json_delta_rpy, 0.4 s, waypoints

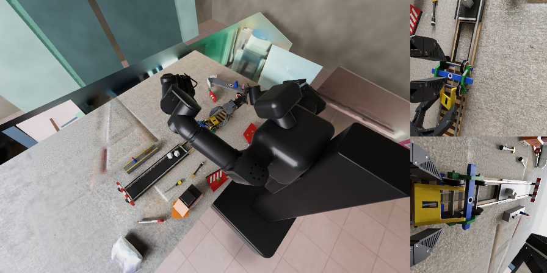R 427 -63 53, 28 78 -56, 95 -13 30, 89. L 487 58 207, -24 -6 -97, 21 -98 1, 32. Camera -38 468 996, 38 -36 -85, -70 -71 -1

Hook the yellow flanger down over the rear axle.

{"right": {"position": {"x": -0.8, "y": 0.7, "z": 0.3}, "rotation": {"roll": 0.4, "pitch": -0.3, "yaw": 0.0}, "grip": 0.37}, "left": {"position": {"x": 0.1, "y": -0.2, "z": 0.1}}}
